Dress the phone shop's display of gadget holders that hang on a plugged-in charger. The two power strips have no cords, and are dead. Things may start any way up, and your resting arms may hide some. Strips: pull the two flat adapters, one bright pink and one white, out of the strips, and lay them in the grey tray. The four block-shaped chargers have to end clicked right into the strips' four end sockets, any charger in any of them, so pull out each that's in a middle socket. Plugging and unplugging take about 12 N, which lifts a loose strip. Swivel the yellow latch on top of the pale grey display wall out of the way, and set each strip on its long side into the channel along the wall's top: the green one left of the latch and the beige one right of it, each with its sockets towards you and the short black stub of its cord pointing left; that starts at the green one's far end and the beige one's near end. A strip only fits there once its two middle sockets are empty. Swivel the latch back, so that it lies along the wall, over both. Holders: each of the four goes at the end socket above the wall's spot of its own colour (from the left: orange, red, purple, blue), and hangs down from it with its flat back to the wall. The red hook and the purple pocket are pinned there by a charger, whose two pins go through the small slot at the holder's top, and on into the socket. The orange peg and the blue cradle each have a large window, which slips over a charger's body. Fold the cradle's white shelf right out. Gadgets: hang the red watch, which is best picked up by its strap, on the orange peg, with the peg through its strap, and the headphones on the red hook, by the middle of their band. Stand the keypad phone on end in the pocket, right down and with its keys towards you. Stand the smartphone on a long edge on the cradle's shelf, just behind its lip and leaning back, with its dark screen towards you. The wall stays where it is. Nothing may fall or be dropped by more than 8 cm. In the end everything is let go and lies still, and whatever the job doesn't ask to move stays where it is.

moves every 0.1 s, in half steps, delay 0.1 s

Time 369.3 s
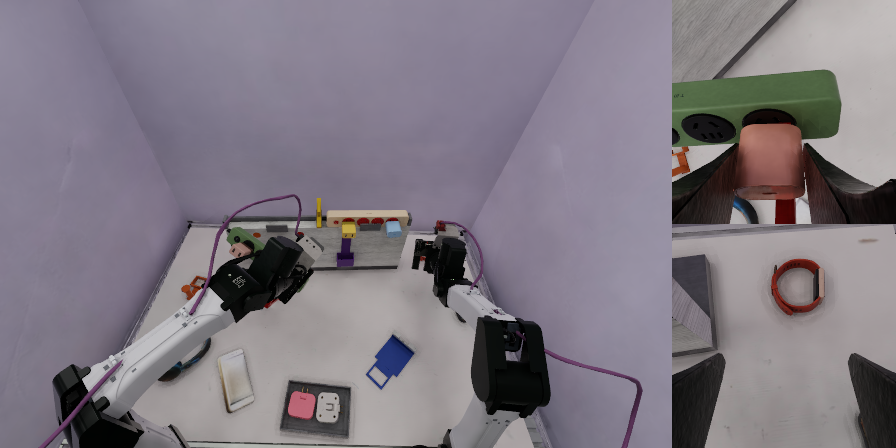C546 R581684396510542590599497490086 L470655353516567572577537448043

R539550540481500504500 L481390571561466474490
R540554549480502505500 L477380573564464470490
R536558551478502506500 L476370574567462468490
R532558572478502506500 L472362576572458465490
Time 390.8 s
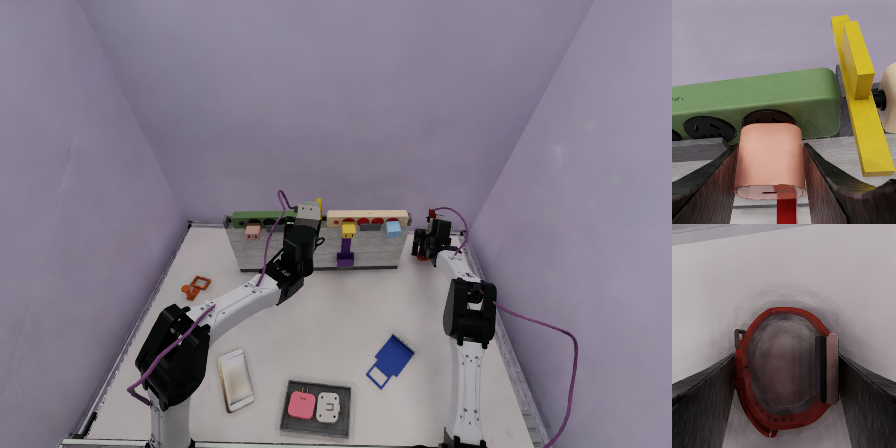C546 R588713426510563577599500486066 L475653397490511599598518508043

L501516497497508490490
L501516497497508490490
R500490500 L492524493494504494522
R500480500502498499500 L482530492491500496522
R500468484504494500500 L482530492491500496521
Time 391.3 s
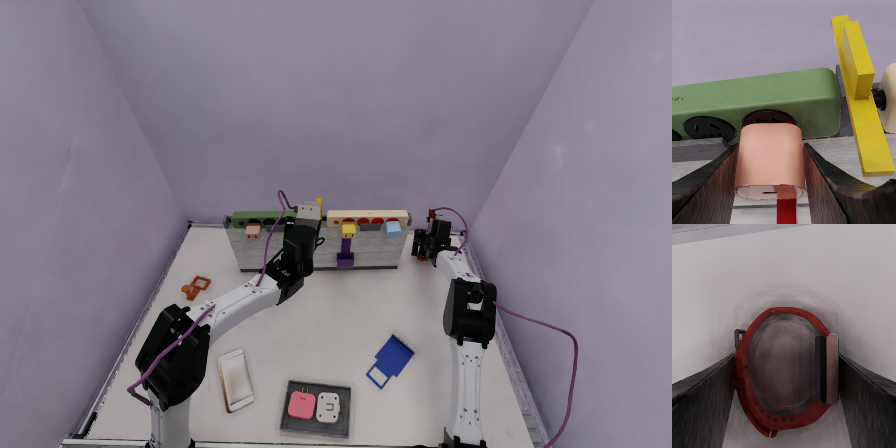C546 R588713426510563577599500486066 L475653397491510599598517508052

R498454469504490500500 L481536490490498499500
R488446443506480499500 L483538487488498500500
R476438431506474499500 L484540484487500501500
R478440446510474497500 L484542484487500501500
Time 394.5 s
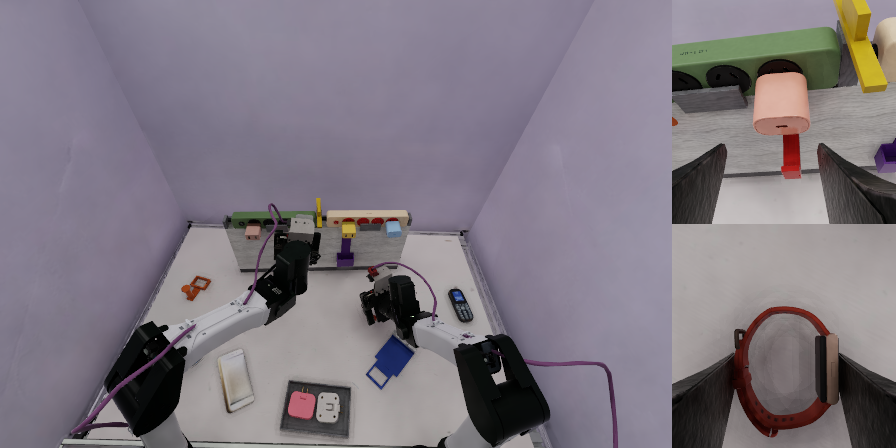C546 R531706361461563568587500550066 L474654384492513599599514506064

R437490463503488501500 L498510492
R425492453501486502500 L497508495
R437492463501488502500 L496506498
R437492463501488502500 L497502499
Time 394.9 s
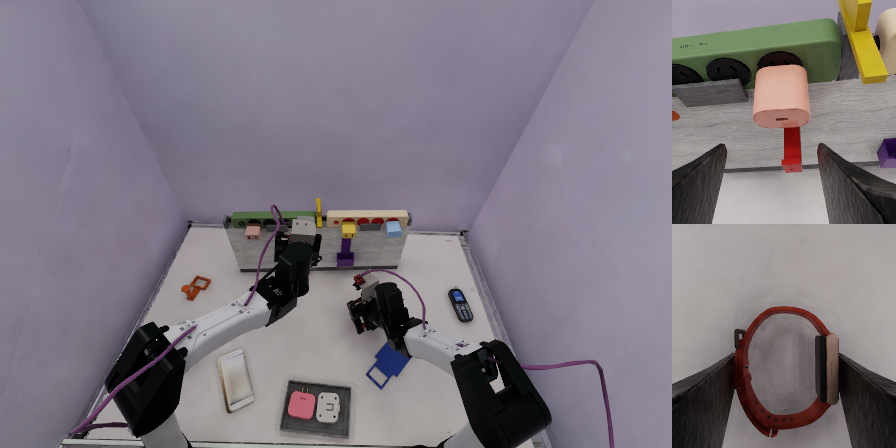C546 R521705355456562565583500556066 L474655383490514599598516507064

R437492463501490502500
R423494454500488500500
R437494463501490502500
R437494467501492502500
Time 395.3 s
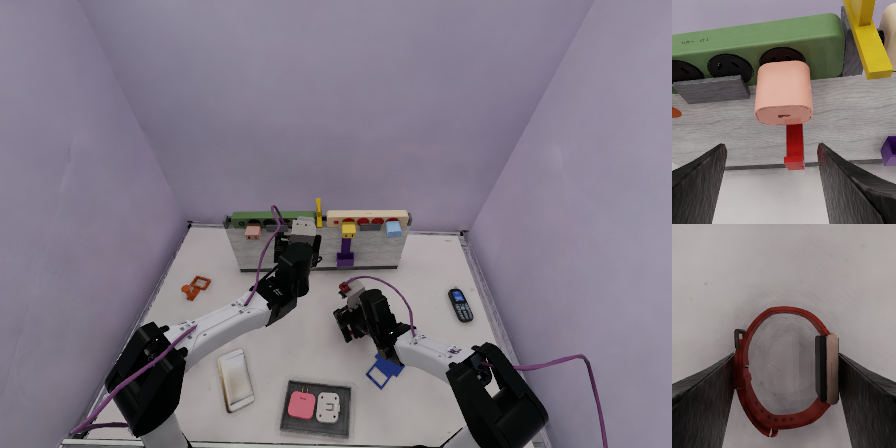C546 R511705348452563561578500562066 L473655383490515598598517508064

R436494472501494502500
R420494465502492499500
R431494473501492502500
R432496482501494502500
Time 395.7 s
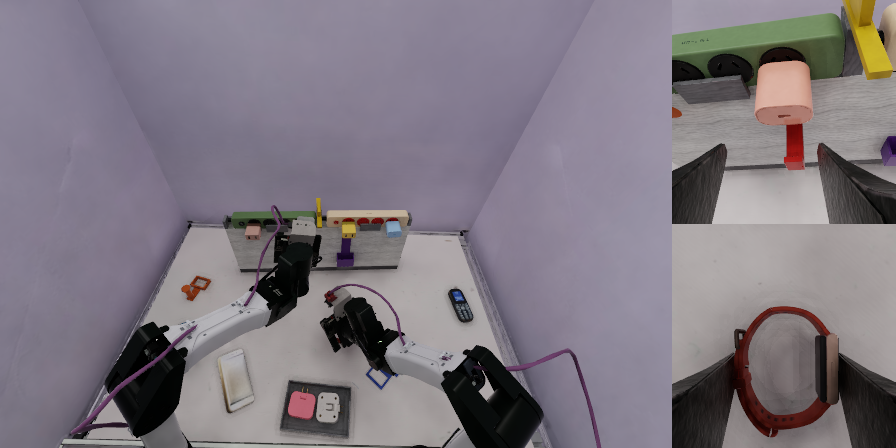C546 R502705342448563558575500566066 L473655383490515598598517508064

R439500494501496502500
R433500495
R430498490503494501500
R440500496
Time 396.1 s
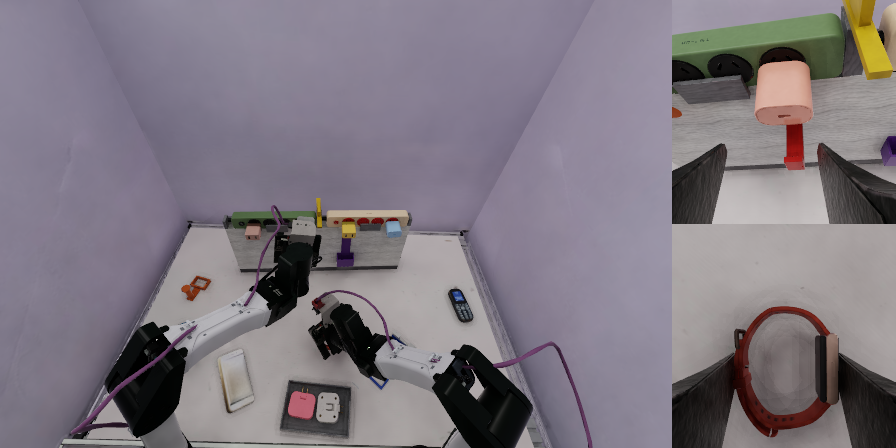C546 R494707338447563556573500568066 L473655383490515598598517508064

R451502503504498502500
R459504505
R462504506503498501500
R462500506
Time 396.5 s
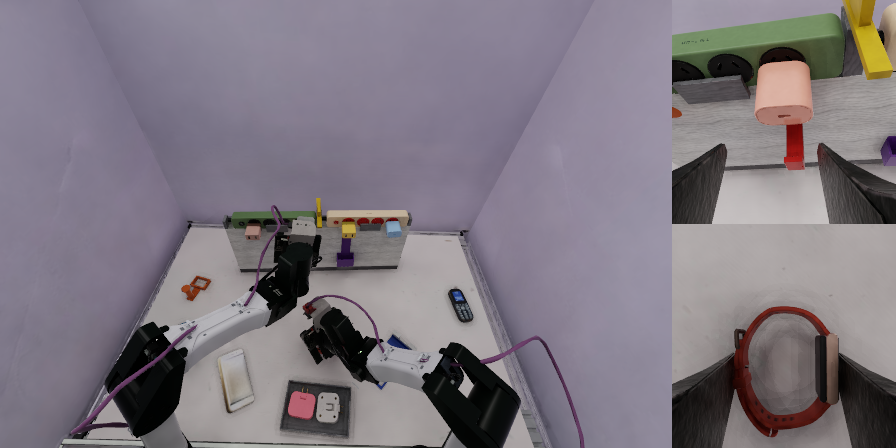C546 R490708336446563556572500569066 L473655383490515598598517508064

R463496508
R468500509
R473504509
R475506510
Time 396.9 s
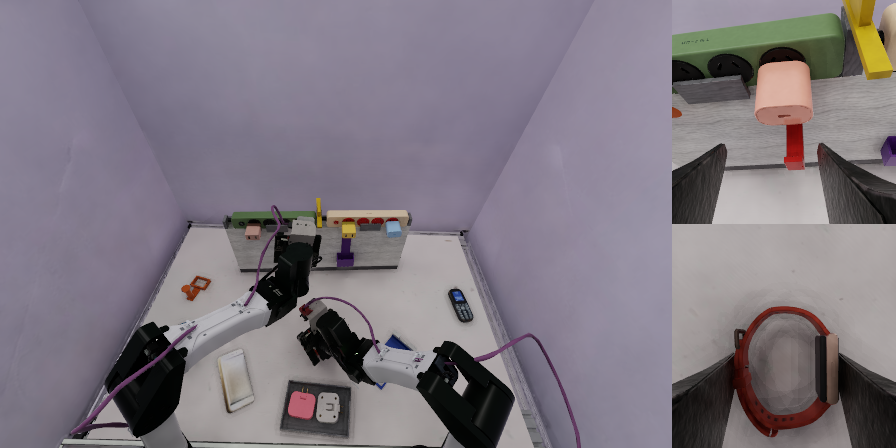C546 R488709335446563556572500570066 L473655383490515598598517508064

R477504509
R477500509
R478498506
R480500505
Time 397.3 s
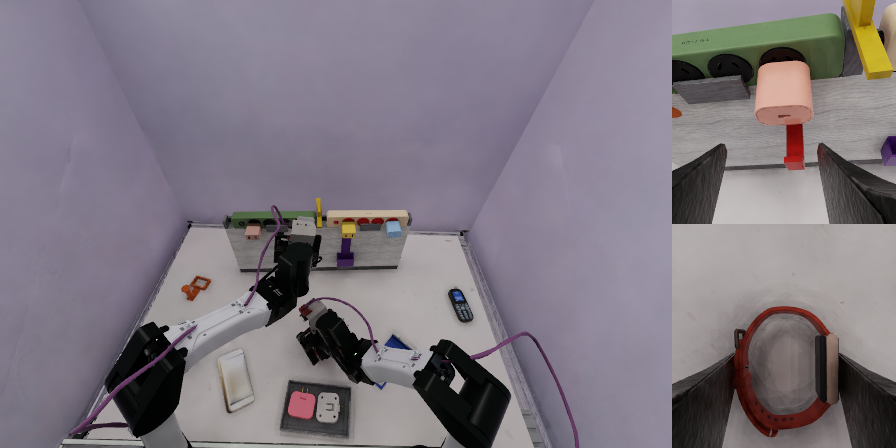C546 R488710336446563556572500570066 L473655383490515598598517508064

R482498506
R487496505
R492494507
R498496504
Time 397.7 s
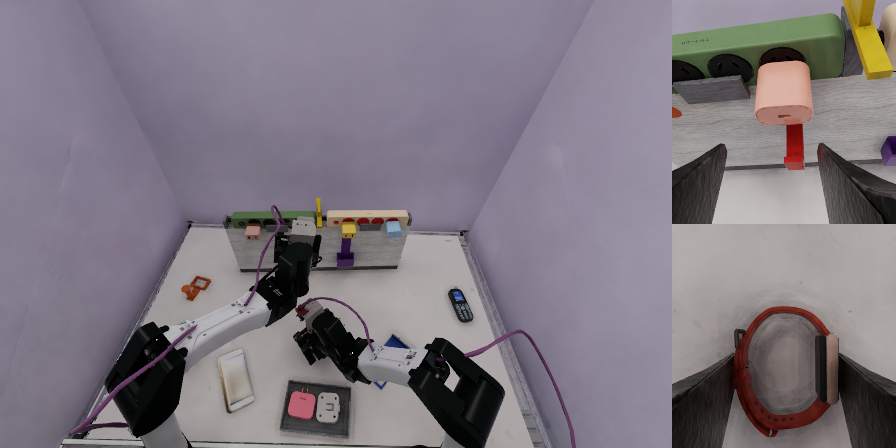C546 R485710336446562556571500570066 L473655383490515598598517508064

hold
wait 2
R502510499 L507492500500502496500
R502518499496498498500 L514484501500504493500
R503524498 L531462501500510488500
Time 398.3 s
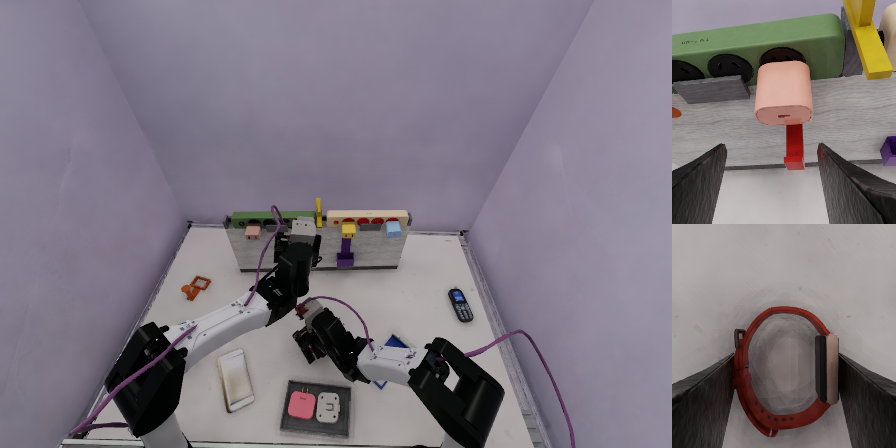C546 R485710337445562556571499570066 L473655383490515598598516508064

R502526496 L545444502499514482500
R501516497 L559434505498520480500
R500510500 L563440510495520480500
R501506497 L548468507493516488500
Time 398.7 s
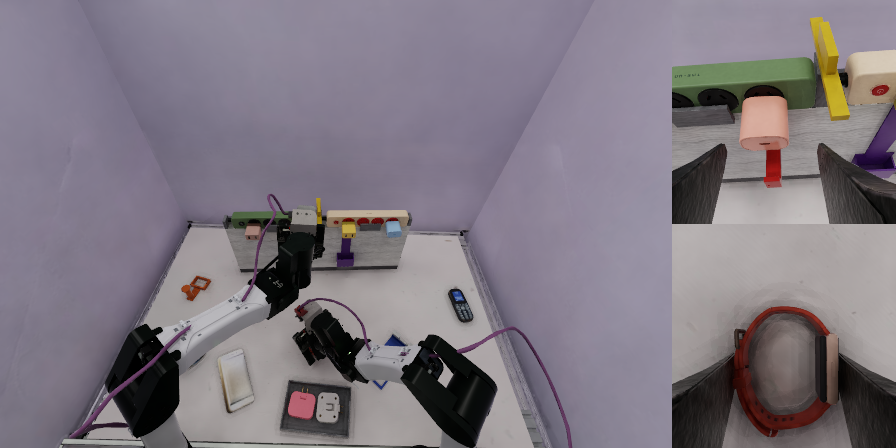C546 R485713337446564555571499570066 L479644385496512599600506503064

R502506496 L540498521489514493500
R504506495 L536530530487512498500
R504506495 L531542533485510502500
R504508495 L525554536487508505500
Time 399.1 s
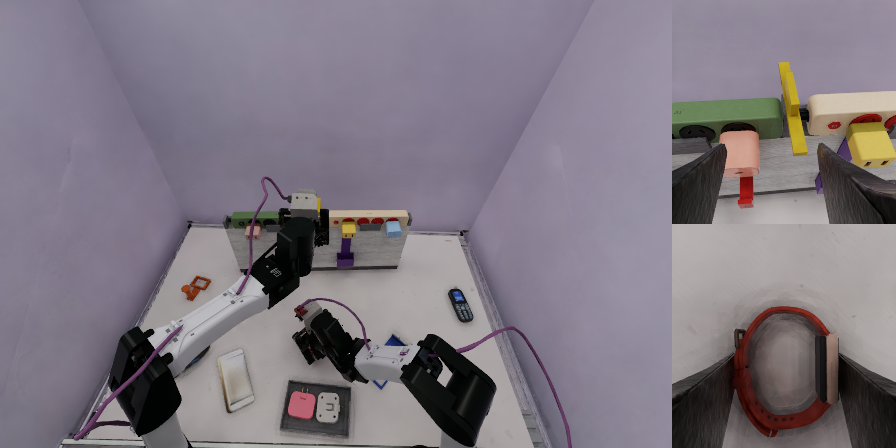C546 R485713337446563556571499570066 L484634386504510599600497497064

R506508494 L515560538488504507500
R506508494 L506556538490502506500
R507508496 L504554539491500508500
R507508496 L504546530492500507500
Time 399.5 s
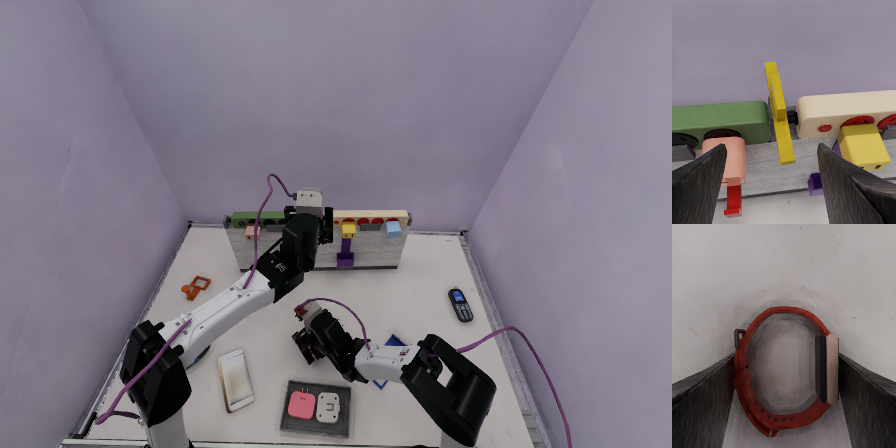C546 R484713337445562556571500570066 L487636389506512599600497494064

R507508496 L505546529492500507500
R507508496 L504548528492500507500
R505506497 L504548530492500507500
R503504498 L503550529492500507500
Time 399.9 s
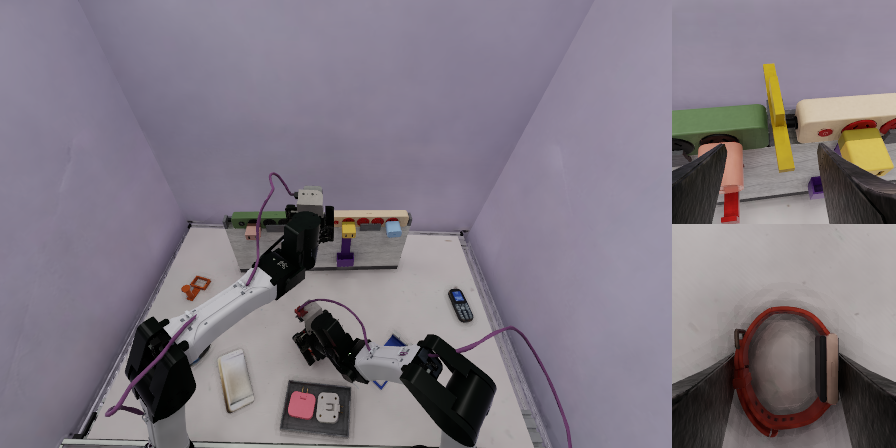C546 R485714336445563555571500570066 L487637391506512599600497494064

R502500499 L501548525492500507500
L502544520492500507500
L502540520492500507500
L501538518492500507500
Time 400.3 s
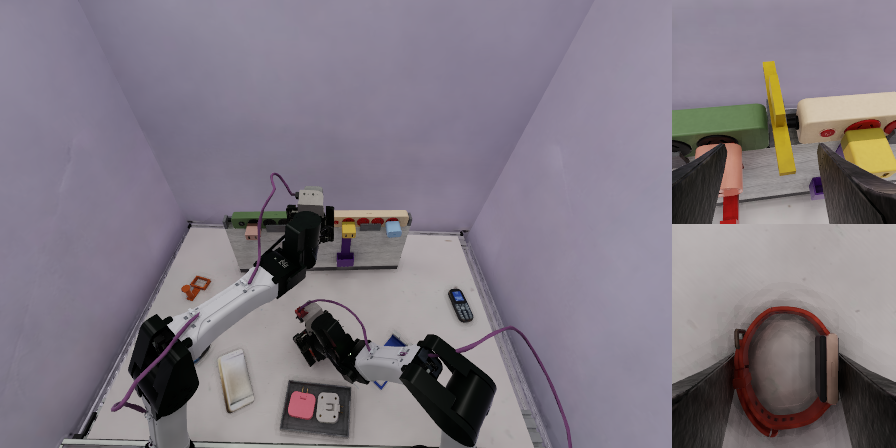C546 R485714336446563555571500570066 L487639392506513599600498494064

L501538518492500507500
L501542518492500507500
L500542516492498507500
L501532509494500506500
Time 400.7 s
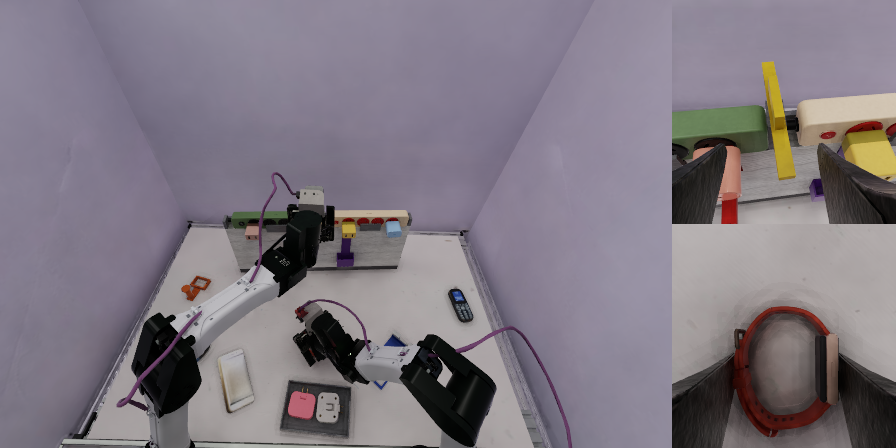C546 R485714336446563555571500570066 L487641394506514599600498494064

L499512503
L499494498
L497488499
L499488498
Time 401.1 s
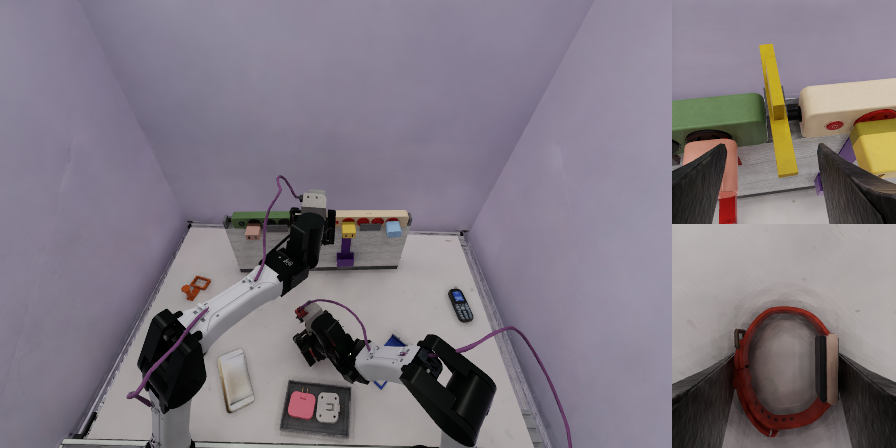C546 R485714336446563555571500570066 L488645395506518598600501494064

L499488498
L499488498
L499488498
L499488498
L499490498
L499490498
L499490498
L499490498
L499490498
L499490498
L499490498
L499492498
L499492498
L499492498
L499494498
hold
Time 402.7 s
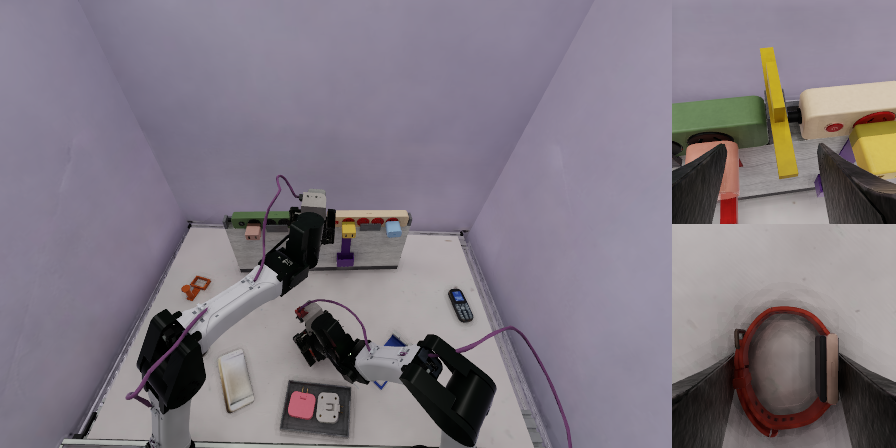C546 R485714336446563555571500570066 L487644395506517598600500494064

hold
L500504500
L500506500
L500504500
L497504499
L497504499
L496502498
L495502499
L494504497
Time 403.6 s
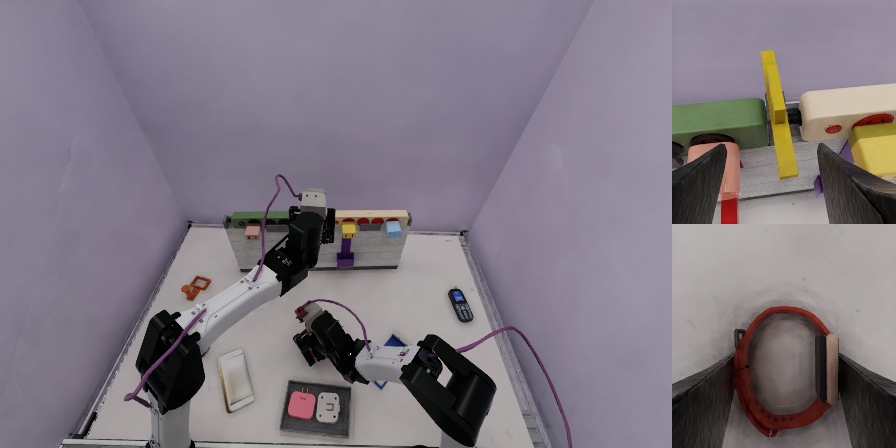C546 R485714336446564555571500570066 L487643395506516599600500494064

L488504500
L484508505498498501500
L479512508498496501500
L483516507
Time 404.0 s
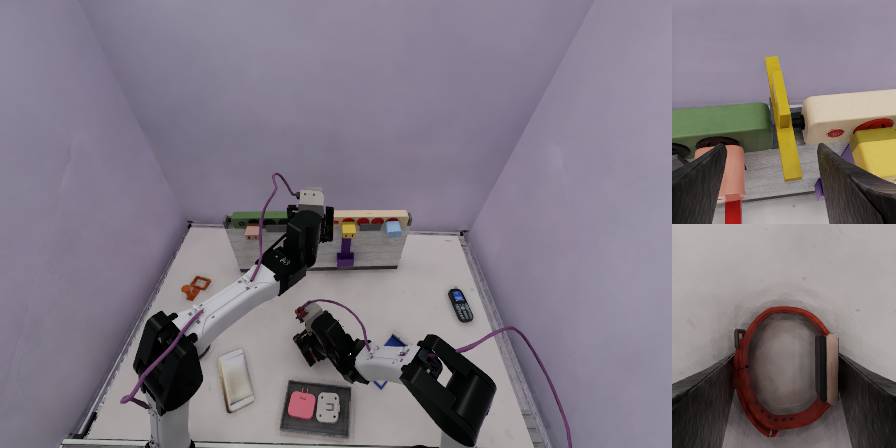C546 R485714336446564555571500570066 L486642395506515599600499494064

L483518507
L485518506497496502500
L483520507
L481520507497496502500
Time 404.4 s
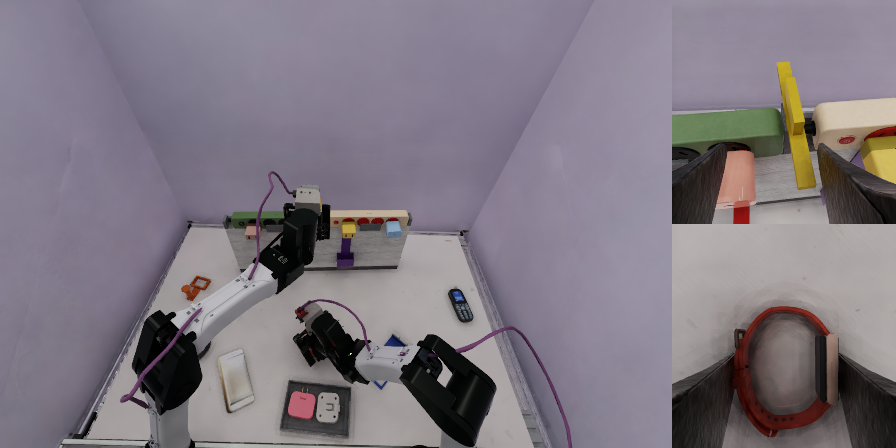C546 R485714336446564555571500570066 L484641396504515599600499496064

L479520508497496502500
L483520507497496502500
L482520506495496503500
L482520506495496503500
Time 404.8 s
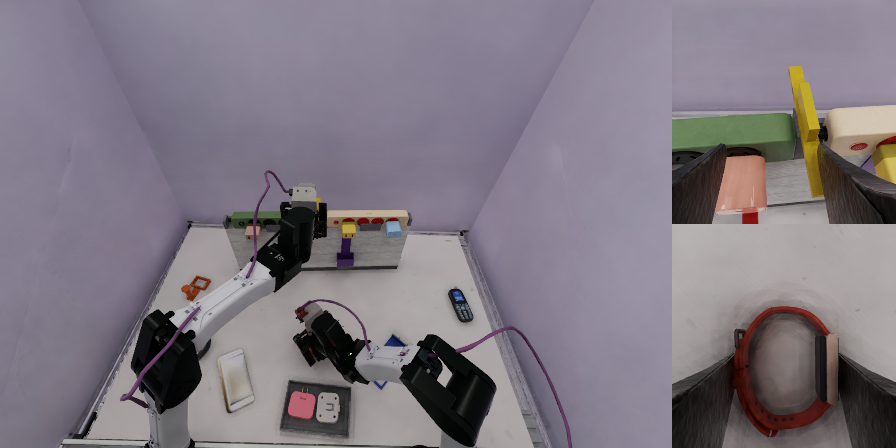C546 R485714336446564555571500570066 L481641397502514599600499498064

L481520507495496503500
L477520509495496503500
L477520509495496503500
L479520508495496503500
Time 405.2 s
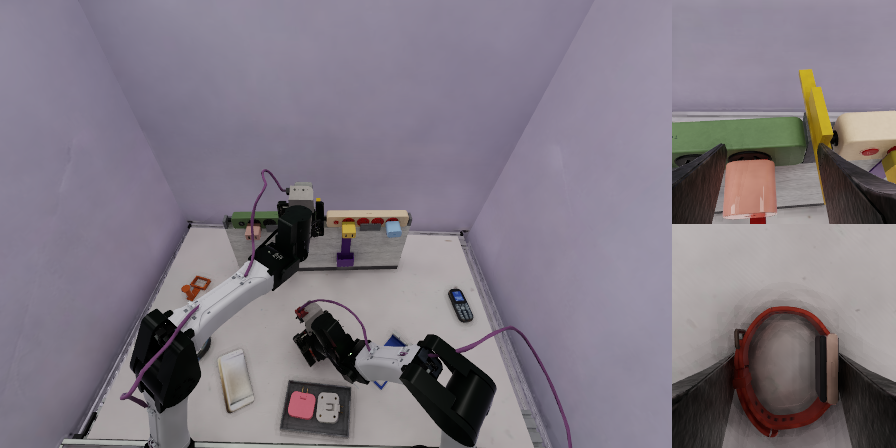C546 R485714336446564555571500570066 L479641398500514599600499500064

L481520507495496503500
L481520507495496503500
L481520507495496503500
L482520506495496503500
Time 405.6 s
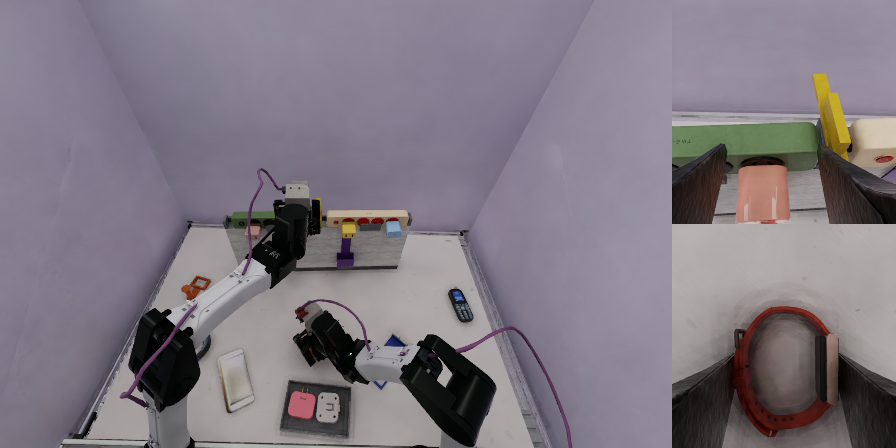C546 R485714336446564555571500570066 L476641400498514599600499502064

L481520507495496503500
L481520507495496503500
L479520508495496503500
L482520506495496503500
